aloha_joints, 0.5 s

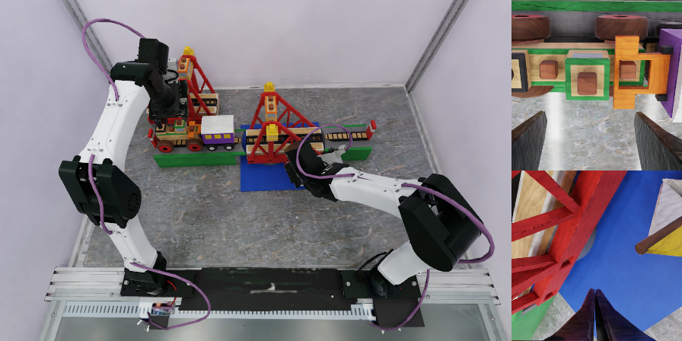R joints 40 92 49 -8 24 98, 335 -71 80, 70 7 -71, -64 -37 -67, 0. L joints -6 107 110 -64 -3 -8, 426 263 216, 49 1 -87, 3 -100 1, 55. Camera -110 4 850, 49 3 -87, 1 -100 -3
[-0.109, 1.864, 1.927, -1.117, -0.061, -0.131, 0.64, 0.692, 1.607, 0.854, -0.135, 0.421, 1.718, 0.00]

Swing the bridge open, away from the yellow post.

[-0.109, 1.864, 1.927, -1.117, -0.061, -0.131, 0.65, 0.537, 1.499, 0.898, -0.279, 0.339, 1.613, 0.00]
